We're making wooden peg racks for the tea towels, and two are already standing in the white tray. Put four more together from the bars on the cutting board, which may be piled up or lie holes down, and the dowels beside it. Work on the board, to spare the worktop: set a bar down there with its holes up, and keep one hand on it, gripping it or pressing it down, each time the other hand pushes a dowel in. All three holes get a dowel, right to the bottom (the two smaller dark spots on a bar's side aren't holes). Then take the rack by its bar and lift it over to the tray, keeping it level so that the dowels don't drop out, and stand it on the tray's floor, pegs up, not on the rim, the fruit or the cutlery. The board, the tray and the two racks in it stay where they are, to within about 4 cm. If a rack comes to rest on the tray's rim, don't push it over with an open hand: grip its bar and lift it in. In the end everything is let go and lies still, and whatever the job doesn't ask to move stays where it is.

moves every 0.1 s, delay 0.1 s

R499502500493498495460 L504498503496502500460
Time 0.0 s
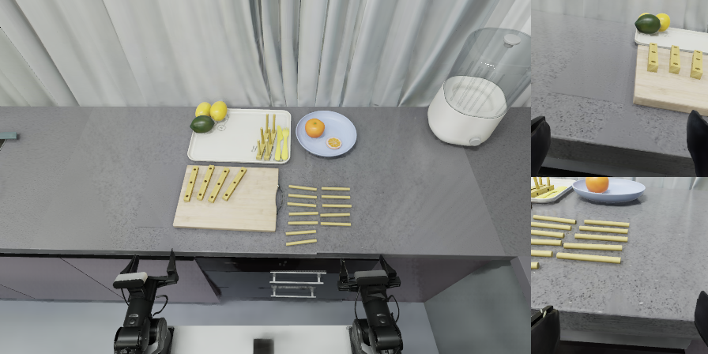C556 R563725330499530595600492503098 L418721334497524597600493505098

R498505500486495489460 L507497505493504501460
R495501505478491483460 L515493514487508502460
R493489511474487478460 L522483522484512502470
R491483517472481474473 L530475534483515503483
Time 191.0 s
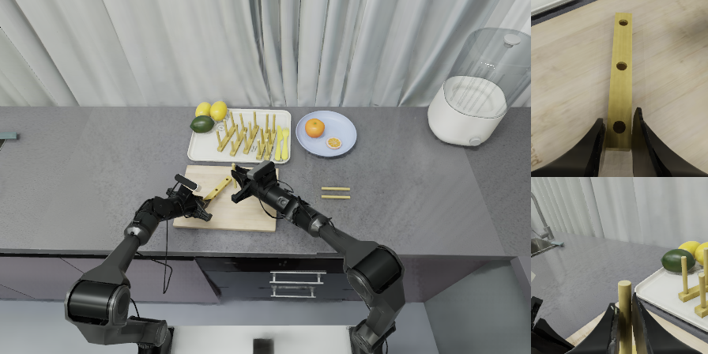C556 R472693384424511564565522573008 L450722376539575553580502440017

R481511494499493513493 L533492487498523492490
R484512493500496510493 L534491486499524490490
R488506494500497508493 L534490486500523488490
R491499495501498508493 L534489486500523487490
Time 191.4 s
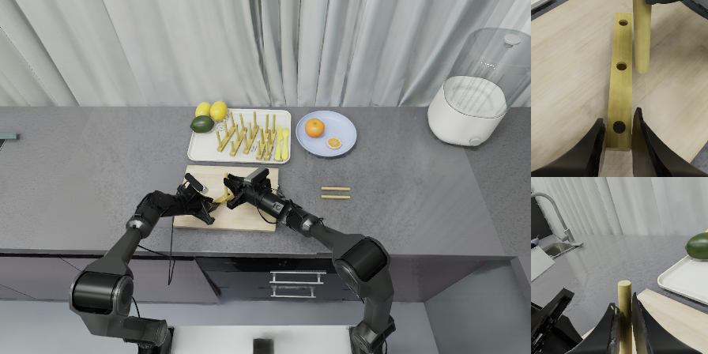C556 R467702383419509558558530576008 L457722373553574542564499423017

R493491496502498509493 L529493490500519488490
R496487497503498509493 L524497492500515489490
R497485498503498509493 L519503492498510491490
R497485498502498509493 L517506491497507492490
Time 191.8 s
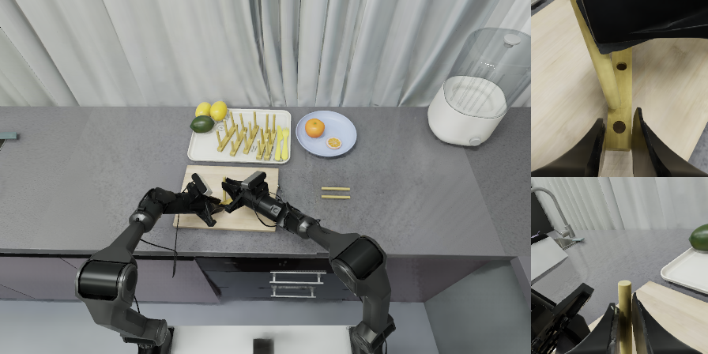C556 R465705382419510558558530576008 L462725374562570534550498413017

R497485498502498509493 L513507491496505494490
R497485498502498509493 L509507491496503495490
R498486498502499508493 L504505495498501497490
R498488499502499507493 L499505499499499500490
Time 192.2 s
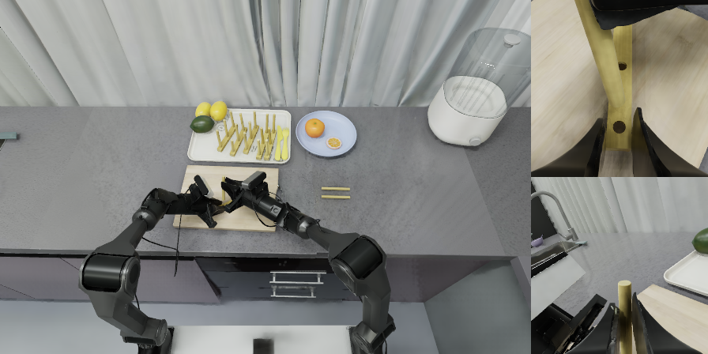C556 R465703382418506557556532577008 L462728375562571534549500413017

R499492499501499505493 L498505499499499501490
R499496499 L499505498498499500490
R499498499 L502504495
L504503493497502498490
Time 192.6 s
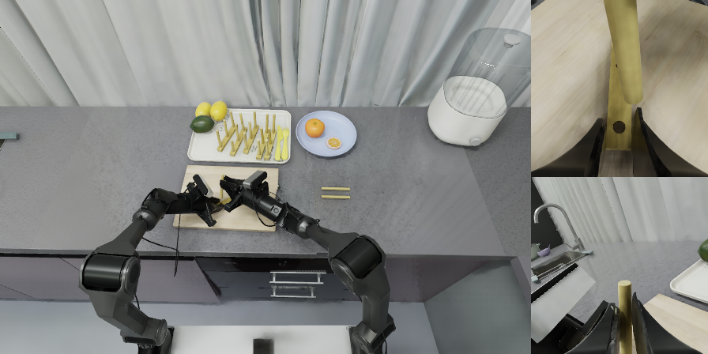C556 R464701381418502557554533577008 L460729377558572538551504414018

L505503491496502498490
L505503491496502497490
L506503491496502497490
L506503491496502497490
L506503491496502497490
L504503492497501498490
L504503493497501498490
R498501504501501500493 L504503493497501498490
R496503507 L504503493497502498490
R496506505 L504502493497502498490
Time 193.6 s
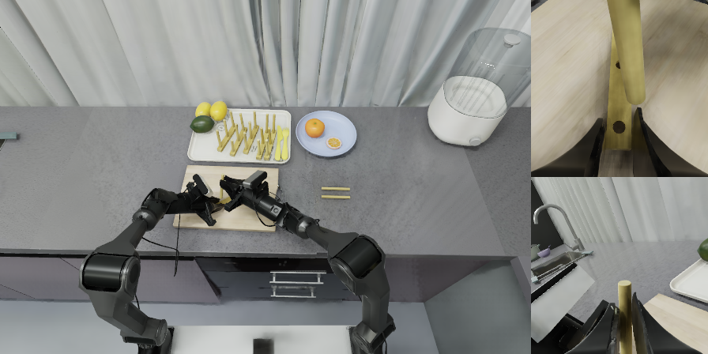C556 R464702382418503557554534577008 L459729377558572538552504414018

R497508501 L504502493497502498490
R498513497 L504502494497502498490
R498518495 L504502494
R498521496 L503502495
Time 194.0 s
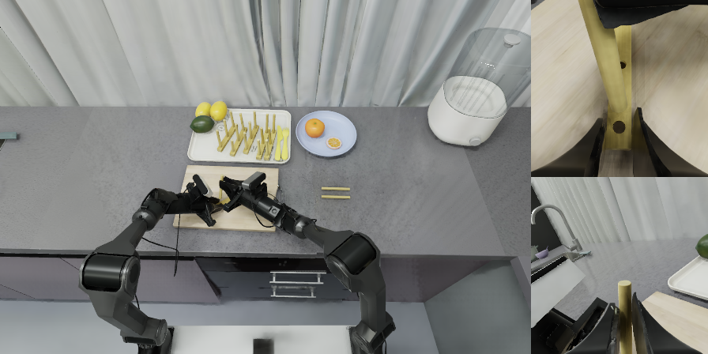C556 R463705383418502557555534577008 L460729377559572537551503414018

R499520497 L503502496
R500514498 L503502496
R500510498 L503502497
R500508498 L503502497
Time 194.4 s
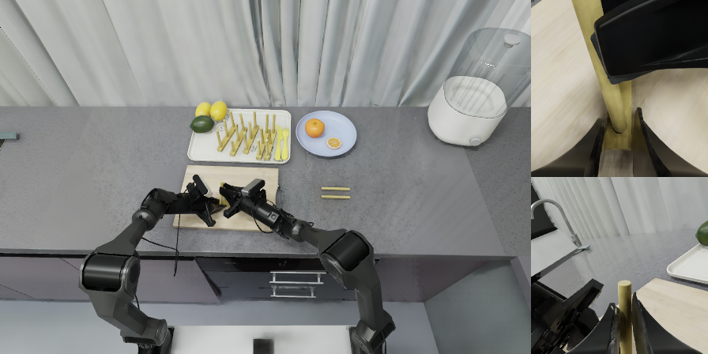C556 R463712382418502557555534576008 L460729376559572537551502414018

R500507498 L503502496
R501505498 L503502497
R501503498 L503502497
R501502498 L503502497
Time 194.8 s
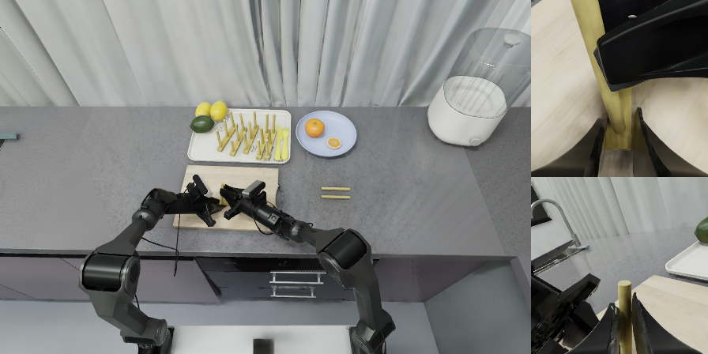C556 R463714382418502557554534576008 L460729376559572537551502414018

R500502498 L503502497
R500502498 L503502497
R500502498 L503502497
R500502498 L503502497
R500502498 L502502497
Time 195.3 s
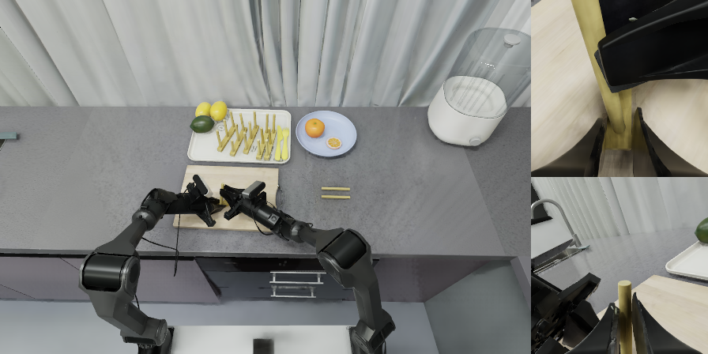C556 R463714382418501557554534577008 L460729376559572537551502414018

R500502499 L502502497
R501503499 L502502497
R501502500 L502502497
R501502501 L502502497
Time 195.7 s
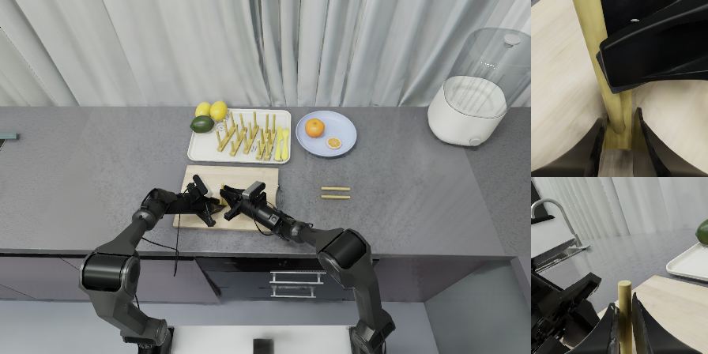C556 R463714381418501557554533577008 L460729376559572536551502414018

R502502502 L502502497
R503502504 L502502497
R504502506 L502502497
R505502508 L502502497
R506502509 L502502498
R506502510 L502502498
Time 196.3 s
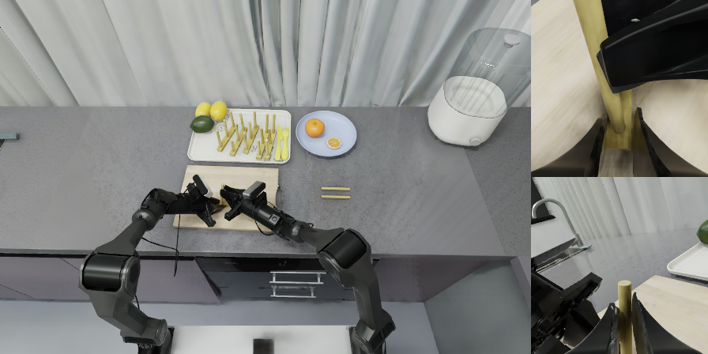C556 R463714381417501556553533578008 L460729376559572536551502414018

R505502509501501499493 L502502498
R504502508502502499493 L502502498
R503502507504502498493 L502502498
R502502506505502496493 L502502498
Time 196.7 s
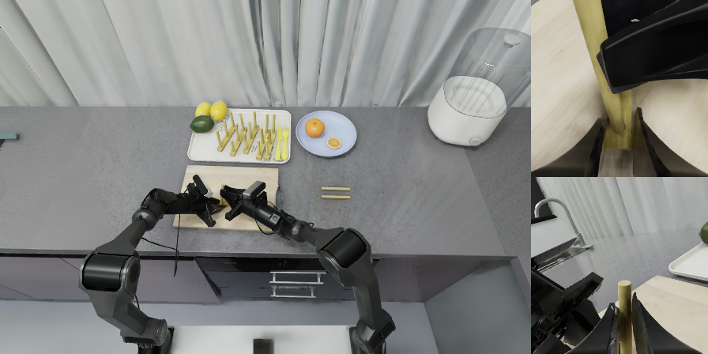C556 R463714381417500555552532579008 L460729376559572536551501414018

R501501505506502495493 L502502498
R501501505506502495493 L502502498
R500502504506502495493 L502502497
R500502503507502495493 L502502497
